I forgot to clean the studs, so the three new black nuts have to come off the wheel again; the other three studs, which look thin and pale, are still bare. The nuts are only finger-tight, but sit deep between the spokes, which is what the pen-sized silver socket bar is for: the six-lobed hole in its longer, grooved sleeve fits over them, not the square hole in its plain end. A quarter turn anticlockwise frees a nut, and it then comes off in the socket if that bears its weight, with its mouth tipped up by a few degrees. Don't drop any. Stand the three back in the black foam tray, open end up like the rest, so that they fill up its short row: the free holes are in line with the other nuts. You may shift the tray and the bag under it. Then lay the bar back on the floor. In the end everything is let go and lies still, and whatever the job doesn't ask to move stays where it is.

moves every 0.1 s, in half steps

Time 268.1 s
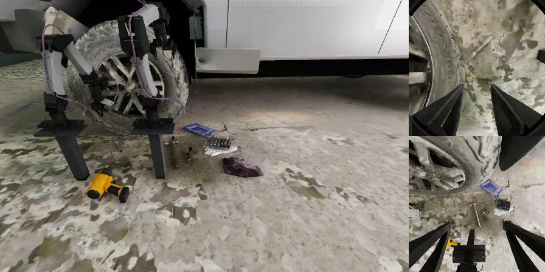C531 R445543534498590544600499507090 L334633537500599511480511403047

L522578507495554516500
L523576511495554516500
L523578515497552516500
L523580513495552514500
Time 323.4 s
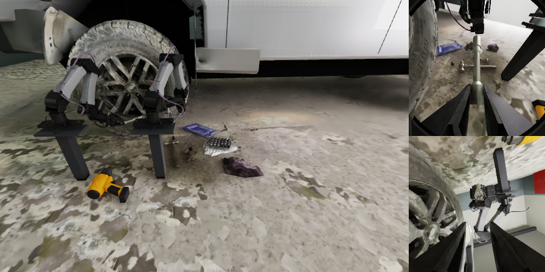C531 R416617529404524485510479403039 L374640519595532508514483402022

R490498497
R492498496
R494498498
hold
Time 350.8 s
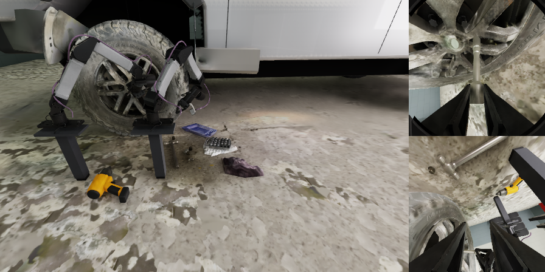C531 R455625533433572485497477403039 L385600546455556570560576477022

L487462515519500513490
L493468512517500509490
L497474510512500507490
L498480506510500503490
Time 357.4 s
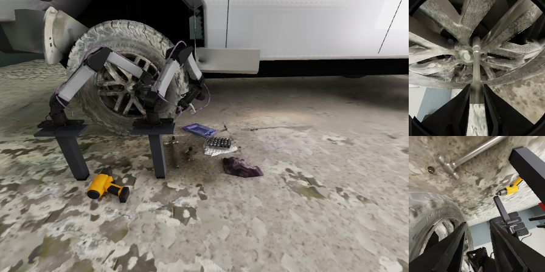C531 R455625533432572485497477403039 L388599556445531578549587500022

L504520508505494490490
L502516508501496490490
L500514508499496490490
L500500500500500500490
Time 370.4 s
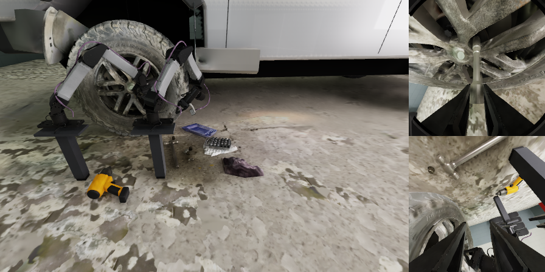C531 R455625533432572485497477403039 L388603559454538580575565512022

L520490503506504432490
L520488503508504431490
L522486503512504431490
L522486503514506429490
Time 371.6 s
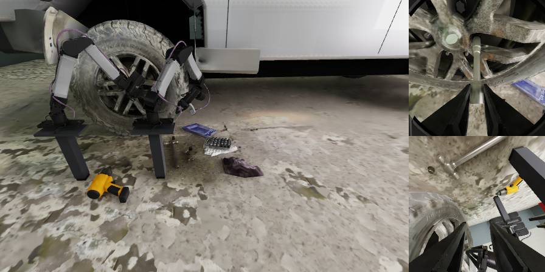C531 R455625533432572485497477403039 L390605556490546588599497513022

L518468493516508429490
L518464493516508431490
L514464491516508435490
L511466487519506439490
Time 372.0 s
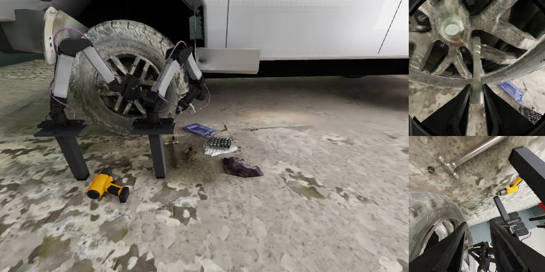C531 R455625533432572485497477403039 L390606553502543590596473510022

L509468489515506453490
L510468491514504463490
L516466495510506471490
L516472493509508475490
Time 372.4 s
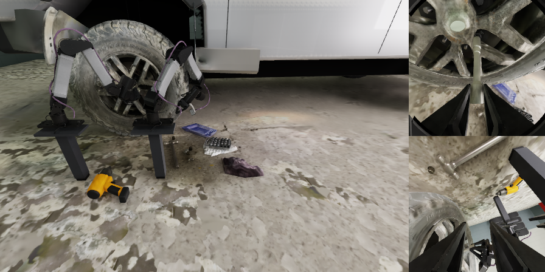C531 R455625533432572485497477403039 L388608551506540592592463510022

L515476489509508479490
L515478487507508480490
L515478489507508482490
L514478493507506484490
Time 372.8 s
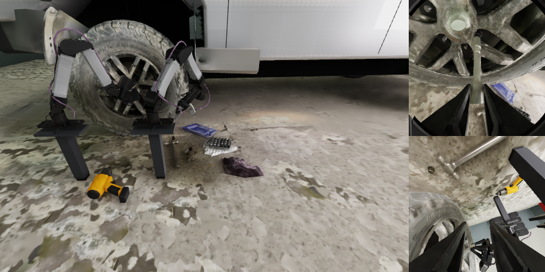C531 R455625533432572485497477403039 L388608550507539592592461510022

L514478495507506484490
L514478495507506484490
L512478497507506484490
L512476497507506484490
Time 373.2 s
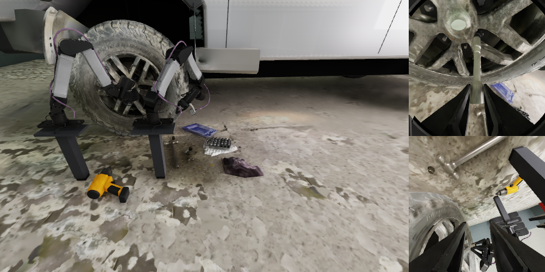C531 R455625533432572485497477403039 L388608550508538592591460509022

L514476499505506486490
L516476501505506488490
L514476501505504490490
L512478503504504492490
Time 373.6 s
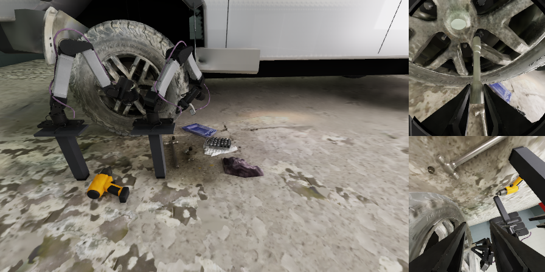C531 R455625533432572485497477403039 L388607550510538592590457508022

L510478503504502494490
L508482504504502496490
L506490502
L504496502
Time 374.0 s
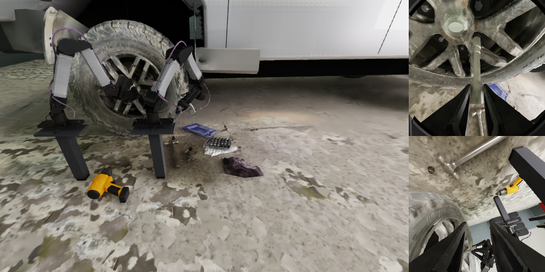C531 R455625533432572485497477403039 L389605550512536593589454507022

hold
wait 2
L504492498512498497490
L506484494524496495490
L503492484530496496490
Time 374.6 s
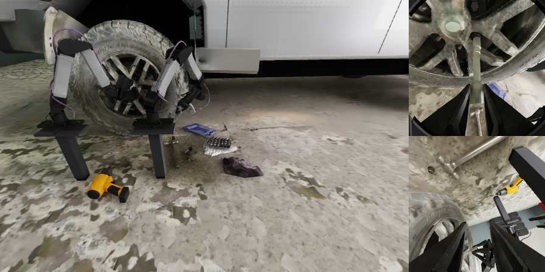C531 R455625533432572485497477403039 L391605549514534593588453504022

L497500478532492498490
L498510464530496502490
L503524450526504505490
L498534456513518513490
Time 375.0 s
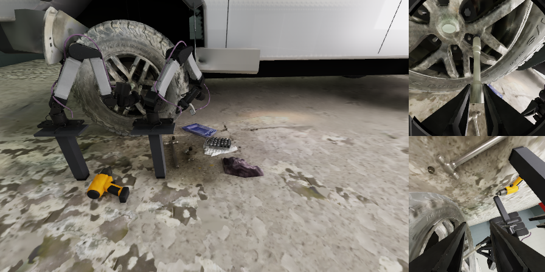C531 R455625533432572485497477403039 L394605544516520597587451495022

L488534471503530518490
L487518487499540518490
L494512496497548518490
L504506496497554516490
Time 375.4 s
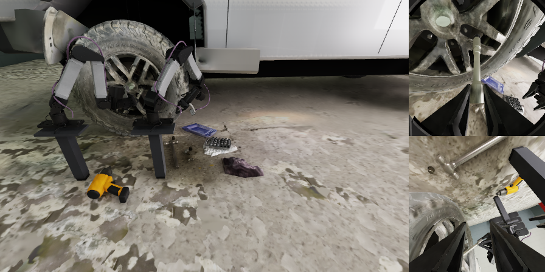C531 R455625533432572485497477403039 L390611540531524592590460480022

L514496491499558512490
L513490489503556510490
L507490490502554508490
L501494490504552508490
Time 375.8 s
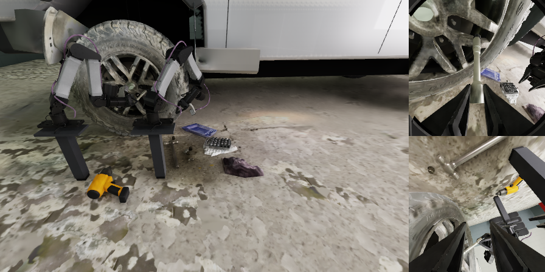C531 R455625533432572485497477403039 L389611540547528584586465463022

L497494490504550506490
L501496486506552506490
L507494480508556504490
R474490497501500514500 L509496473510560501490
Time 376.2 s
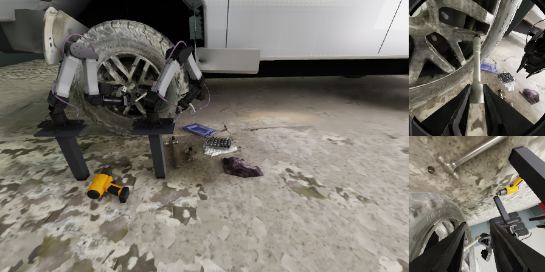C531 R455625533432572485497477403039 L385613541562532572578468447022

R448482495500500528500 L508500468510564501490
R425474492498500540500 L504512460510564501490
R409470489497500548500 L501524452510566503490
R401466489497500550500 L499540442508566504490
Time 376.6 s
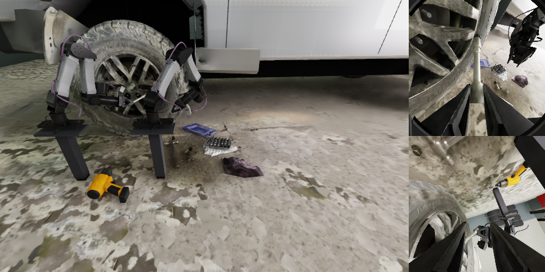C531 R448623533423563486499477403039 L383614540575531559566471431022

R401462489499500552500 L497548438508566502490
R403460491499502552500 L492556432510566499490
R405460491499502552500 L488560429512566497490
R411464491499502546500 L484562421514564497490
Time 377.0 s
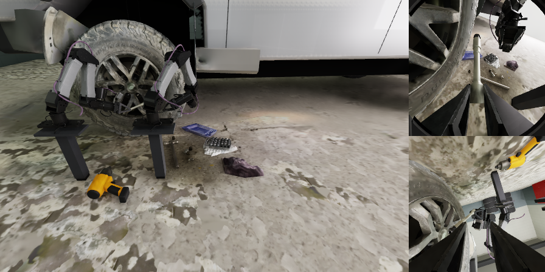C531 R435619531411543484506477403039 L379623535585533540549475417022

R422466494498502540500 L486558419514560495490
R434470496498504532500 L488554419510554495490
R456476498499504524500 L494538430504542494490
R464484496497504516500 L494536432498536494490
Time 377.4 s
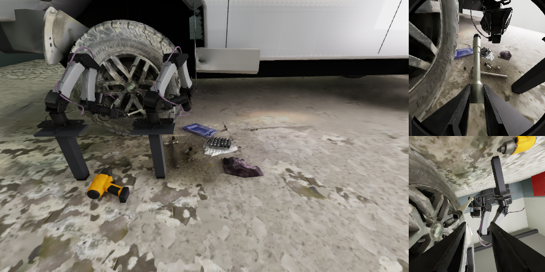C531 R425617530406529484510478403039 L376630530591532526532484407022

R468490496497504512500 L492536434494532494490
R466492494497502510500 L490540434490528495490
R468496496498502508500 L490540434488526495490
R474498497498502506500 L492536434486524495490
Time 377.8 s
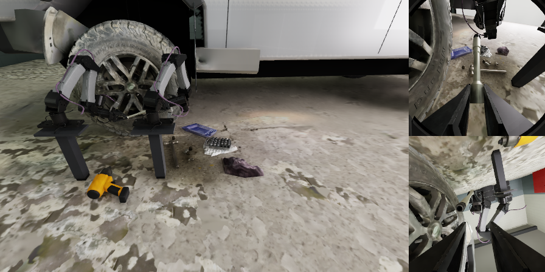C531 R421615529404525485510477403039 L375634528593532520525490404022

R478500499 L493530436484522493490
R480502501 L493528438482522493490
R480502501 L493528438482520493490
R480502499 L493528436479520491490
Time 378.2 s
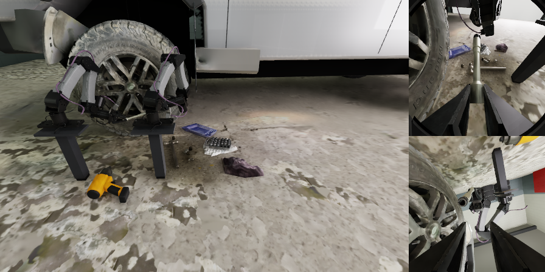C531 R419616529404524485510478403039 L374637526593533518521493403022

R484500499 L495524436479520491490
R488500501 L497518440477518489490
R492498502 L499512444477516489490
R494498502 L499510446477514489490
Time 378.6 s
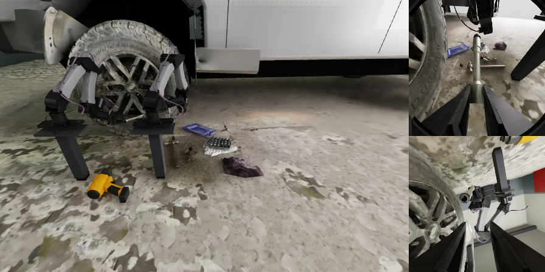C531 R418616529404523485510478403039 L374638526593534516519494402022

R494496502 L499510444475514489490
R494496502 L499508446475514489490
R494496502 L499506450477512489490
R496498500 L502498462483512489490
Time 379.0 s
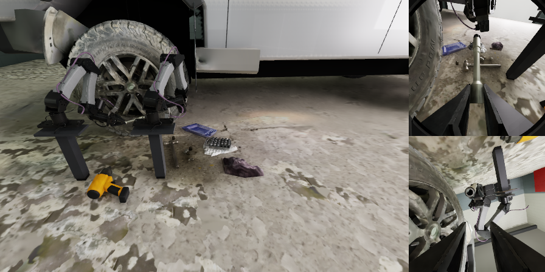C531 R417616529404523485510477403039 L373640522593534512517487402022

L505494474489510491490
L505490484496506492490
L504492492498504494490
L502496496
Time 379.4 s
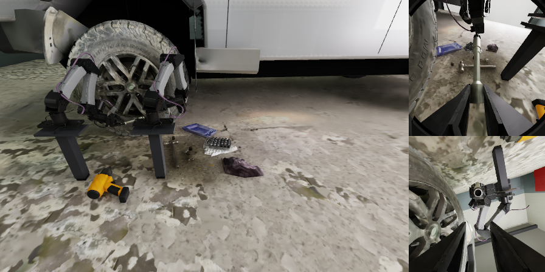C531 R417616529404523485509477403039 L374640519595531508513483402022

hold
hold
hold
hold
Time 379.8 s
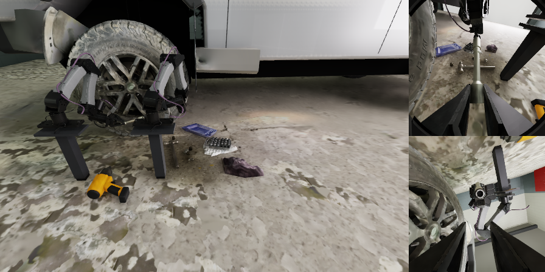C531 R417616529404523485509477403039 L374640519595530507512483402022

R490516493
R479530483502500500500
R473540479
R481534487
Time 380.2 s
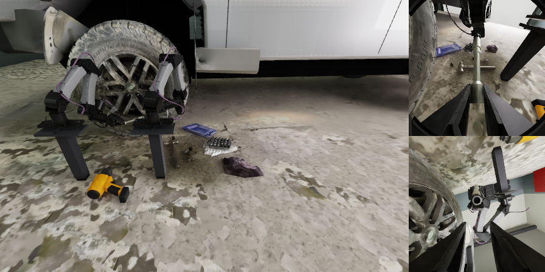C531 R414618527404523485510478403039 L374639519595530507512483402022

R485534491
R487536491
R483536485
R483532487
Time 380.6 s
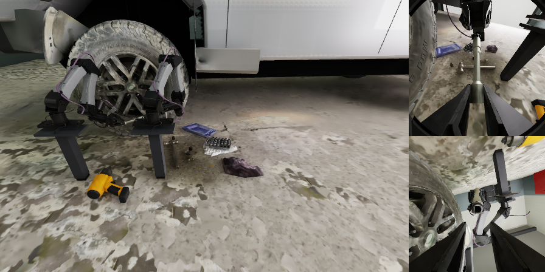C531 R412622525404524485510479403039 L374639519595530507512483402022

R487526489
R490524493
R489524491
R485524489
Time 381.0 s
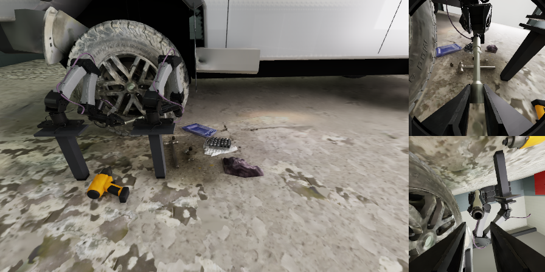C531 R411624525404524486509480402039 L374639519595530507512483402022

R485522489
R489518491
R494516494
R498514494
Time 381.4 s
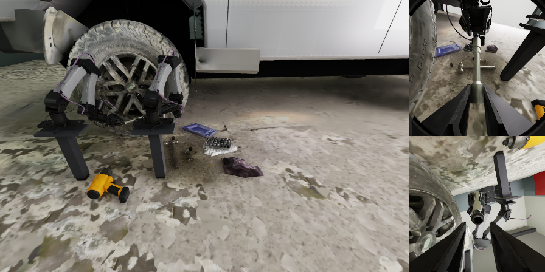C531 R410625524404524486510480402039 L374639519595530507512483402022

R498512492
R498512492
R498510492
R498508494
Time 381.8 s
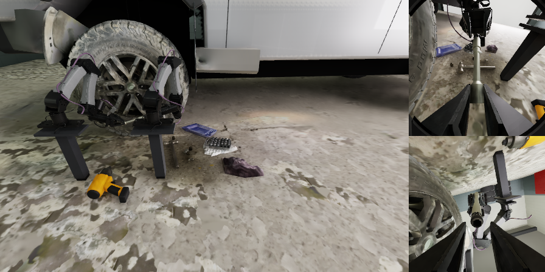C531 R409626524404524486509479403039 L374639519595530507512483402022

R498504496
hold
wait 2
R500506498500498500492
R498510498502498500492
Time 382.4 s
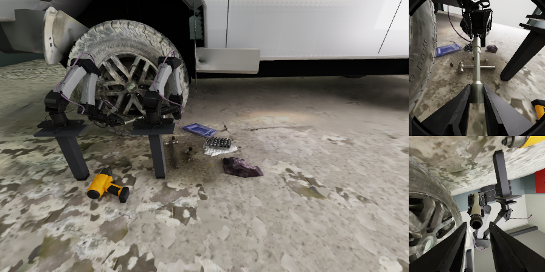C531 R409627523404523486509478403034 L374639519595530507512483402022

R498510498502498500464
R500506502504500500468
R502502498502498500479
R502502498502498500479
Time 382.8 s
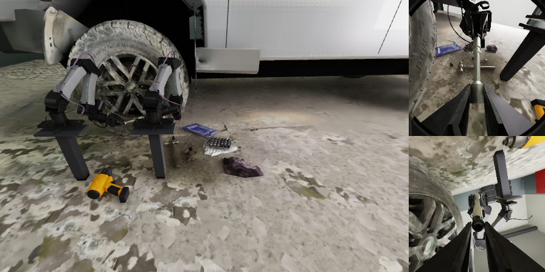C531 R409628524404523486509478403021 L374639519595530507512483402022

R502500498500498500479
R508496498
R514490495498496500490
R520486495
R526484495
R532482494
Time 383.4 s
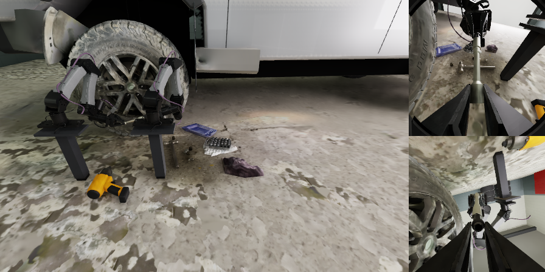C531 R411627524404523486510479403021 L374640519595530507513483402022

R534480494496496500490
R540480494496492500490
R546478492494492500490
R562482501496494498490 L496480506504486508490
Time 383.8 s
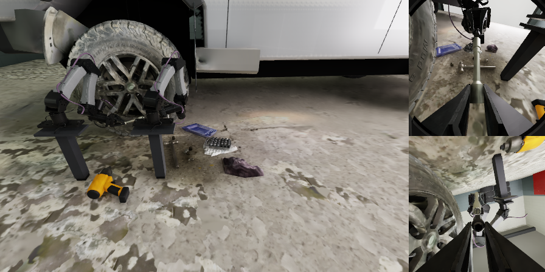C531 R417626525404524485510480403021 L374640519595530508513483402022

R577488508500498496490 L493462512509474514490
R560490505 L495460514511476511490
R564498499502494492490 L498448530517474513490
R570506490501488486490 L498446540521472515490
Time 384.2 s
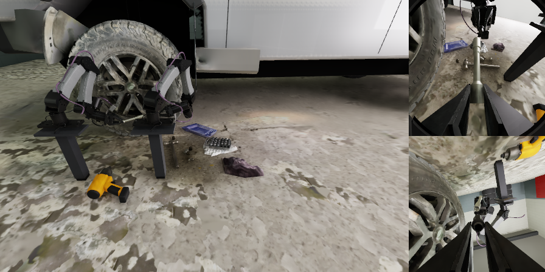C531 R427627528405528487508482402021 L372636519591537519526485405022

R570510490503486484490 L496446534519470515490
R580516492507484478490 L496446532519468515490
R583518487507482476490 L494448534519466515490
R583520487507482474490 L492446536519466515490
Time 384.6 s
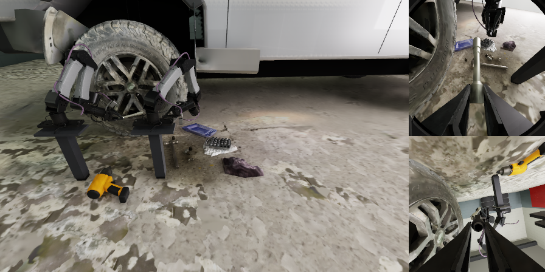C531 R439630529410540485511487402021 L371630520584544532539492408022

R588524489508482471490 L490442541519464515490
R592528489510480471490 L488442543519462517490
R590530491512480471490 L488448537515464517490
R592534495514480469490 L484454531511462519490
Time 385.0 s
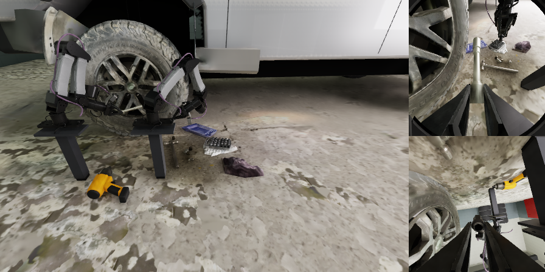C531 R451634530417553482516490402021 L371620523575547546551502414022

R594536493514480467490 L480462529509460522490
R592536495514482469490 L477466527507460522490
R596536497514482467490 L475468525505458522490
R598538497516482467490 L471468524503456522490
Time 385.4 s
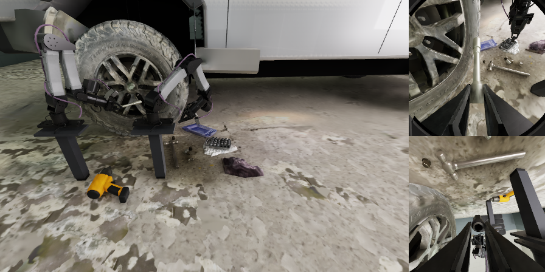C531 R463638530427566481521494402021 L370614525564550558562511422022

R596536499514482467490 L471468522503456522490
R600536501516480467490 L469466526505454522490
R602538500516480465490 L470462532505454524490
R600536501516482465490 L474456535507456522490
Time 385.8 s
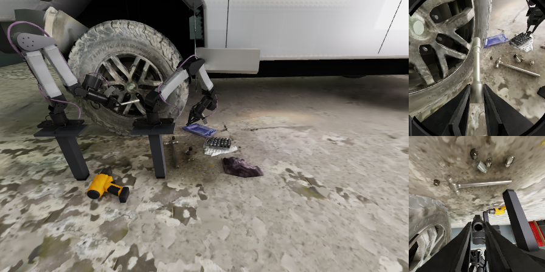C531 R474643530437576481526498404021 L369610525551556565570516430022

R602536500516482465490 L472448538509454522490
R606538504518482463490 L472444536511452521490
R606536506518482465490 L472444532511454519490
R609536508518482463490 L470438532511454519490
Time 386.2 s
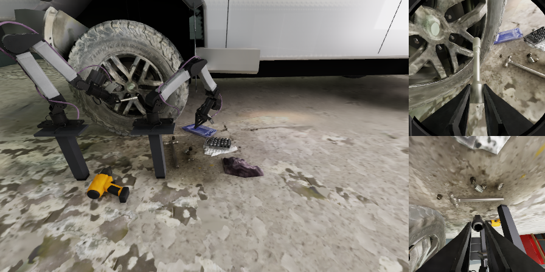C531 R486648530450585484532501405021 L368605527535560572577525441022

R613536510518480461490 L468434534511452519490
R611534510516482463490 L470430532513454519490
R615534510518482461490 L470426532513454519490
R619534510518482459490 L466426530511452521490
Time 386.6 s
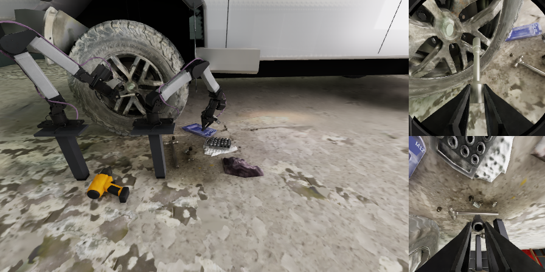C531 R500654531464593488539503408021 L367598530516563576583533455022

R615532510518482461490 L463428528511454521490
R619534514518482459490 L463430526509454526490
R621538515520482459490 L459434522508454528490
R615534514518484461490 L459438518508456528490
